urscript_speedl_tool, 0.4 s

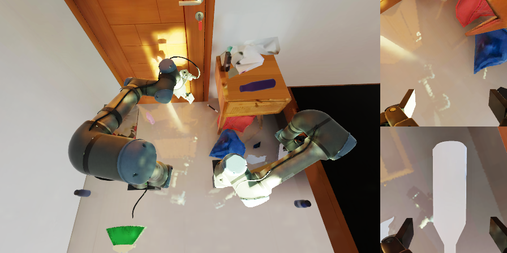R 792 1281 420, 5 99 16, 94 1 -33, 88. L -46 812 607, 23 97 11, 82 -13 -55, 87. Camera 1429, -2 89 46, 100 2 0

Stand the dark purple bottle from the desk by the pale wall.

speedl(in_tool([0.000, 0.000, 0.000, 0.00, 0.00, 0.00]), a=5) # right
rq_move(0) # right
speedl(in_tool([0.207, 0.182, -0.074, -0.11, 0.12, 0.53]), a=5) # left
rq_move(0) # left
